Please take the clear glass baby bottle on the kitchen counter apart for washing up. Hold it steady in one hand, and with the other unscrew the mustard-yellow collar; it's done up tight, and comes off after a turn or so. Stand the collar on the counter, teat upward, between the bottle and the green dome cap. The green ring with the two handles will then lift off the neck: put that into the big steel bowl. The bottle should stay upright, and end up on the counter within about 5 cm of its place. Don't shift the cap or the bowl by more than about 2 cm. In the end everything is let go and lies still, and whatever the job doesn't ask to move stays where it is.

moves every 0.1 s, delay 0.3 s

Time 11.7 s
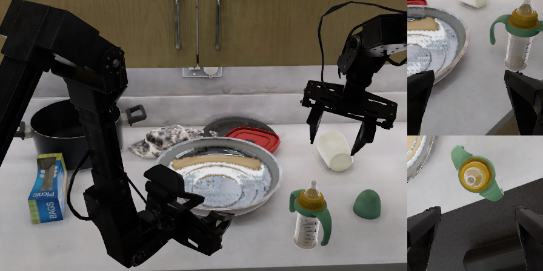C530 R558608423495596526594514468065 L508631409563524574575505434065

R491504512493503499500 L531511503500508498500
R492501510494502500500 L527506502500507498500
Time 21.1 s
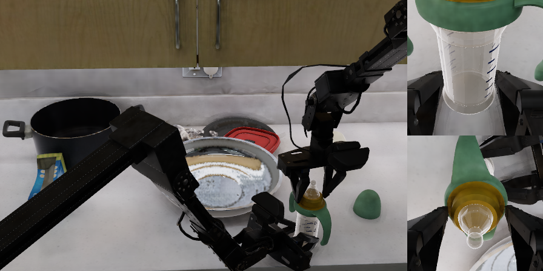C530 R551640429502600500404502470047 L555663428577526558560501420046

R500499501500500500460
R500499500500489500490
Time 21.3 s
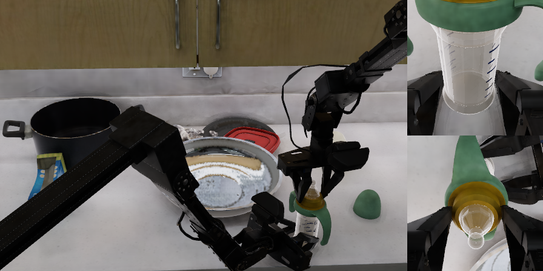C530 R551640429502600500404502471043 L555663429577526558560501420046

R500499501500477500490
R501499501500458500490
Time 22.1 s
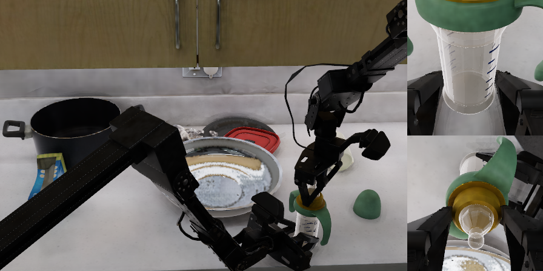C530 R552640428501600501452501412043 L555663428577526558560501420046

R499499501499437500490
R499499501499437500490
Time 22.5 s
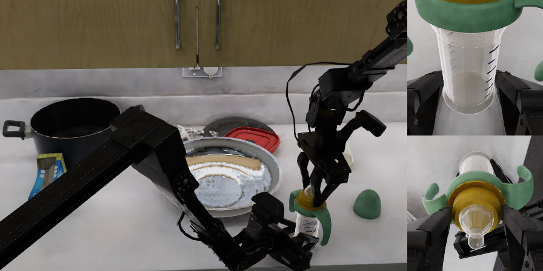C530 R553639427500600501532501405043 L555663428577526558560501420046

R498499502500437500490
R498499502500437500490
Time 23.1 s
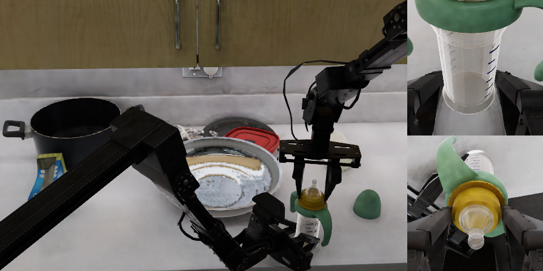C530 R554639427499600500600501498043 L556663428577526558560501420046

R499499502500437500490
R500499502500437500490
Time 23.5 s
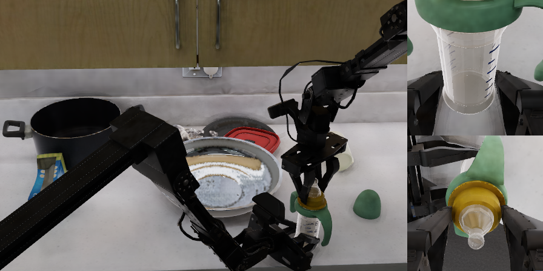C530 R554639428500600498569501572043 L556663428577526558560501420046

R499499501501437500490
R499499501501437500490
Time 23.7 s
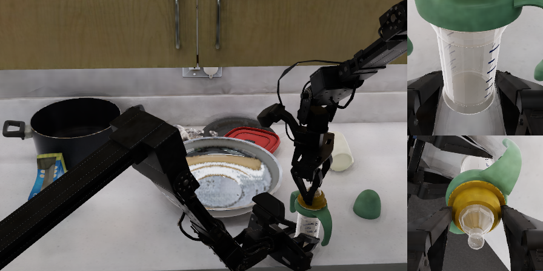C530 R554639429501600498535502594043 L556663428577526558560501420046

R500499501501437501490
R500500501501437501490
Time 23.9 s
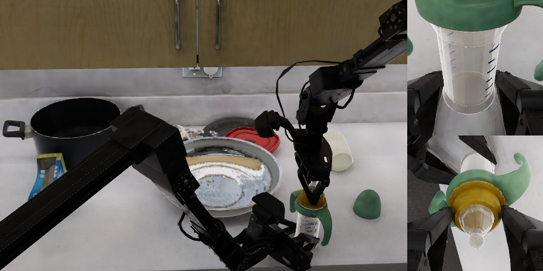C530 R554638429501600498495502600043 L556663428577526558560500420046

R500499501501438501490
R501499500501438500490
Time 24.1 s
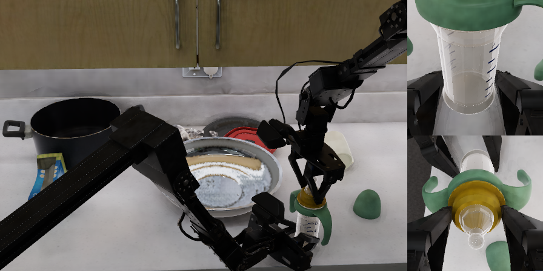C530 R553638430502600498455503590043 L556663428577526558560500420046

R501499500500438500490 L501500498
R501499500500447500490
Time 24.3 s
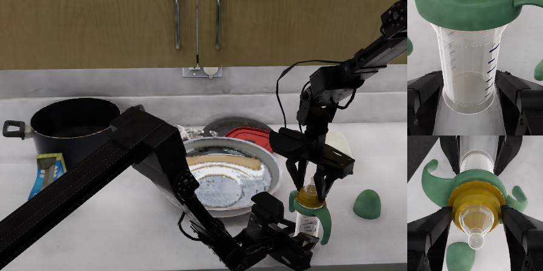C530 R552638430502600498423502564043 L555663429577525558561500420046

R500500499500456501490 L502500498
R500497499500475501490 L502500498
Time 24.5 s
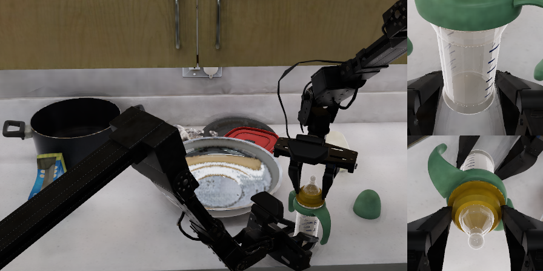C530 R552638430502600499404502529043 L555663429577526559561500420046

R500495500500490500490
R500492500
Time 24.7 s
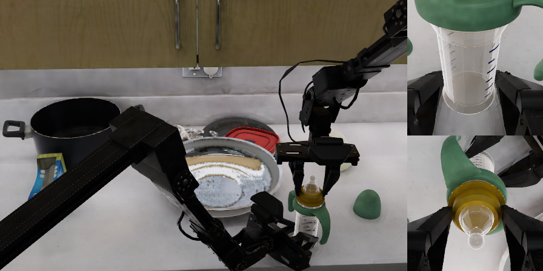C530 R551638429502600499400502496043 L555663429577526559561500420046

R500488500
R499489501
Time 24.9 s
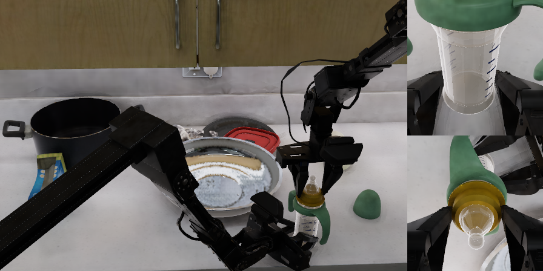C530 R551638429502600499402502483043 L555663429577526559560500420046

R499490502
R499490503
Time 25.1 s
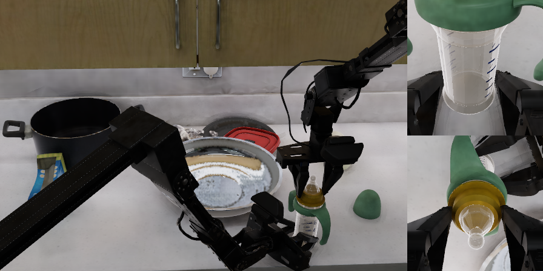C530 R551638429502600499402502482043 L555663429577526558560501420046

R499490503
R499490503
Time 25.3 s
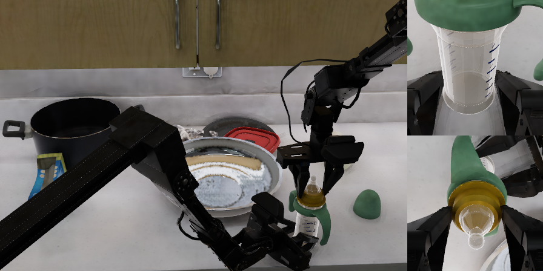C530 R552638429502600498402502482043 L555663429577526558560502420046

R498492503
R499495503
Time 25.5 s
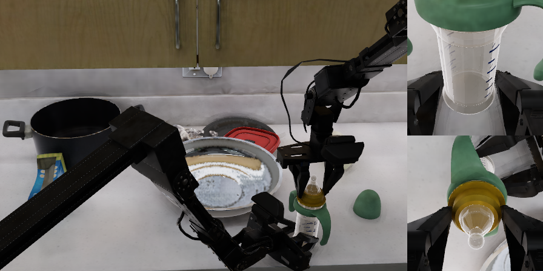C530 R552637429502600498402502482043 L555663429577526558560502420046

R500497502
R500498503
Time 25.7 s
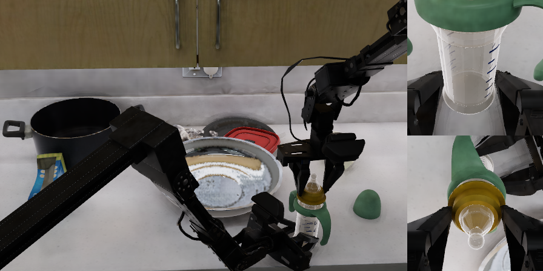C530 R551636429502600498402502481043 L555663429577526558560501420046

R500499502
hold
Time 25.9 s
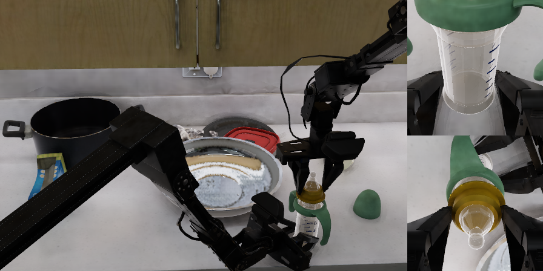C530 R551635429502600499402502481043 L555663429577526558560501420046

hold
hold
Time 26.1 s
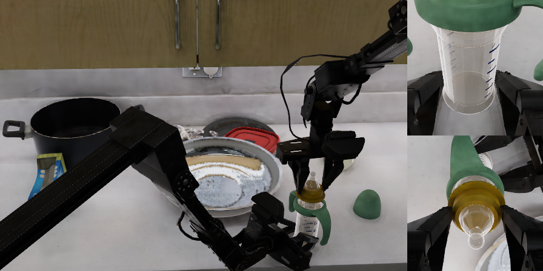C530 R551635429502600499402502480043 L555663429577526558560501420046

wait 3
R505490502500503500490
R509479504500507500490
R522482511501511500490
R534491516501515500490
R539499517500516500490
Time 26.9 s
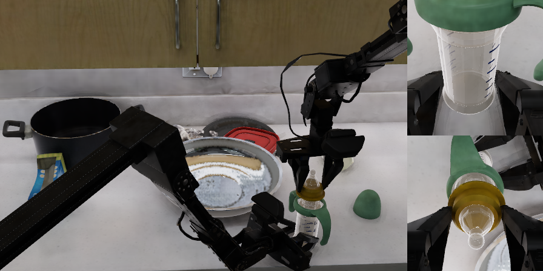C530 R551633429502600499402502481043 L555663429577526558560501420046

R538508516499516500490
R536519514498516500490
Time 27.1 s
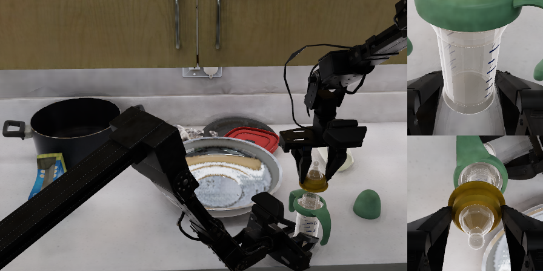C530 R554630432502600500401502487043 L555663429577526558560501420046

R535524513497516500490
R529533510498516501490
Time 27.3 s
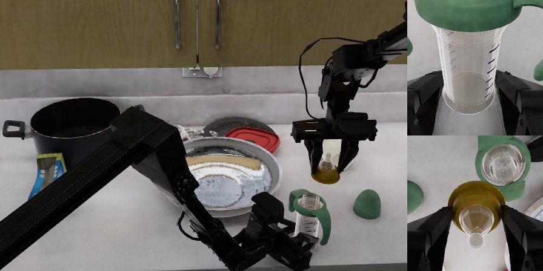C530 R560628436502600502400502496043 L555663429577526558560501420046

R522541507498516501490
R517545504498516500490
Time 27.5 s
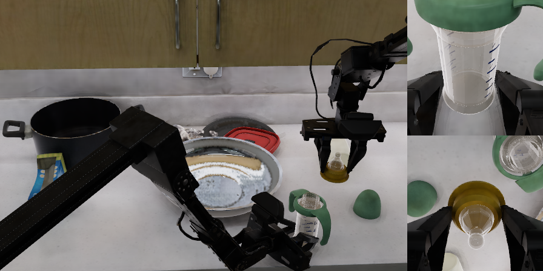C530 R566630439502600501400502505043 L555663429577526558560501420046

R511547501498516500490
R508547499498516500490
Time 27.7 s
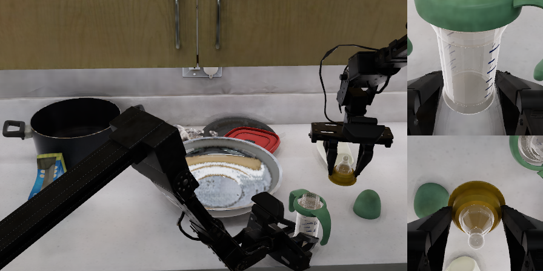C530 R571635441502600501401502514043 L555663429577526558560501420046

R506545497498515500490
R505531497499510500490
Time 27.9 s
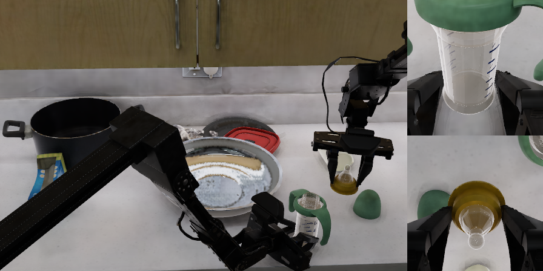C530 R573642443502600501403501524043 L555663429577526558560501420046

R505527497499506500490
R504526497499504500490
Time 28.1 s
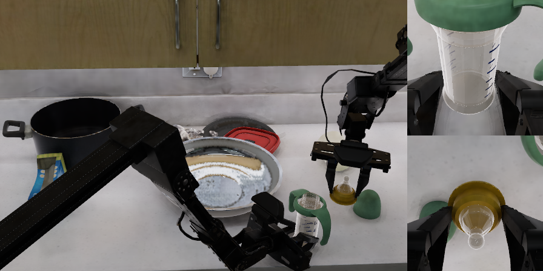C530 R573649443502600500405501532043 L555663429577526558560501420046

R504527495498504500490
R504523495498504500490
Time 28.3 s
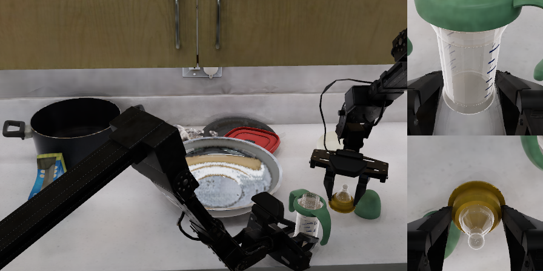C530 R573653443502600501407501537043 L555663429577526558560501420046

R504520495498503500490
R504517495
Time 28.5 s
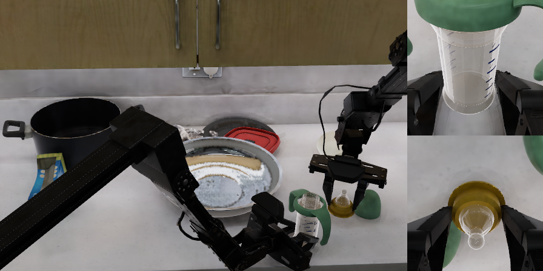C530 R573657443502600501407501538043 L555663429577526558560501420046

R504516496
R504516495
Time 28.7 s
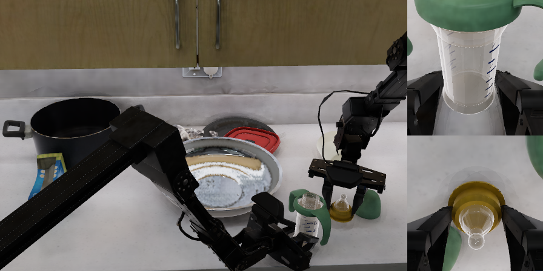C530 R573660443502600501408501539043 L555663429577526558560501420046

R505516495
R504516495
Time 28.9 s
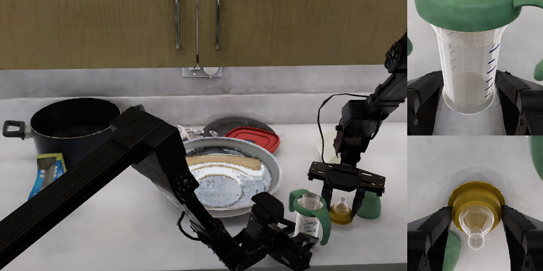C530 R573661443502600501408501539043 L555663429577526558560501420046

R504513495
R504510495
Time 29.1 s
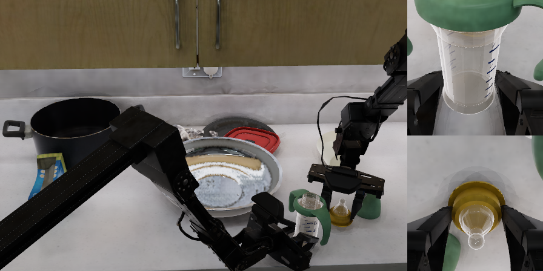C530 R573663443502600501408501539043 L555663429577526558560501420046

R504508495
R504508494
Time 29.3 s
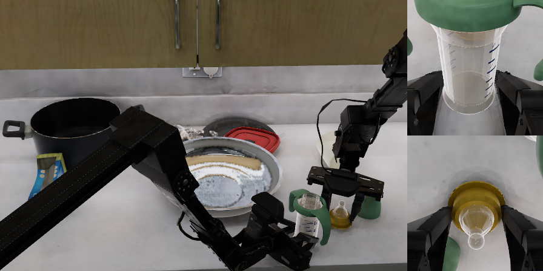C530 R573664444502600501408501539043 L555663429577526558560501420046

R504506496
R503503497
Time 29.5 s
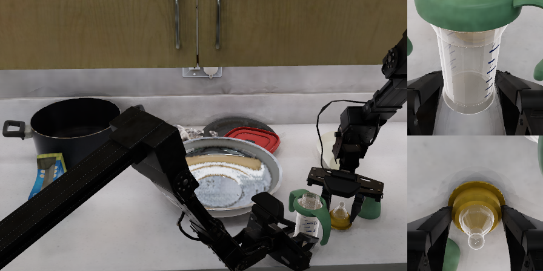C530 R573665443502600500408501539043 L555663429577526558560501420046

R501502498
hold
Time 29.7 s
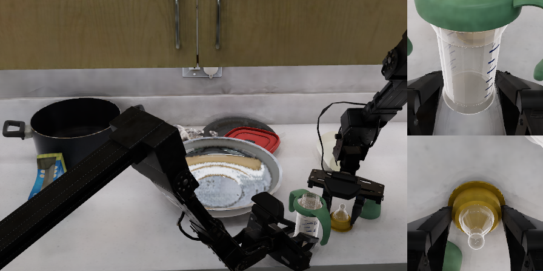C530 R574666443502600500408502540043 L555663429577526558560501420046

hold
R500501499500500500518
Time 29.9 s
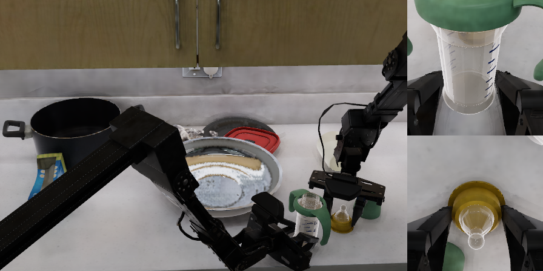C530 R574666443502600499408502540043 L555663429577526558560501420046

R500501499500500500518
R500500500500500500515
hold
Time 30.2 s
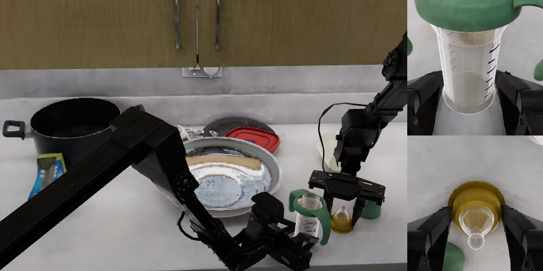C530 R574666443502600499409502540043 L555663429577526558560501420046

hold
hold
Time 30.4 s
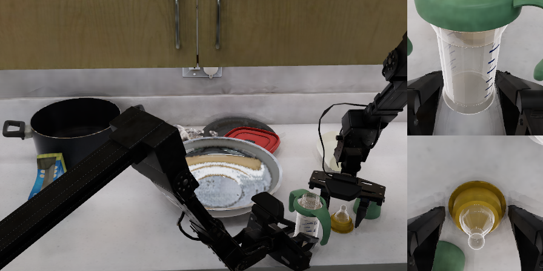C530 R574666443502600499409502540058 L555663429577526558560501420046

hold
R500487500
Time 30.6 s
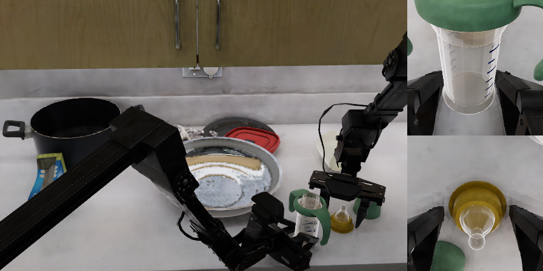C530 R575666443502600499409502540059 L555663429577526558560501420046

R500475500
R500456501503494500500
R500441504506489500500
R497434498508485499500
